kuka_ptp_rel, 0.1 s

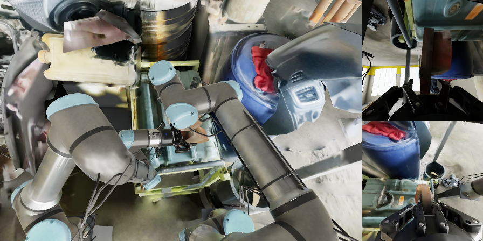R joints 107 -94 104 -93 -112 -80, 398 -156 972, -1 -40 -92, -99 -13 6, 25. L joints 35 -52 126 -239 -115 10, 375 -194 860, 15 -96 -25, 99 14 6, 74. Camera 12 -9 1707, 46 -14 -88, -6 -99 12

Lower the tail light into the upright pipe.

R: GRIP(0.2)
L: PTP_REL {A1 1.42, A2 -1.41, A3 2.02, A4 -0.43, A5 -1.36, A6 0.46}
L: GRIP(74.5)
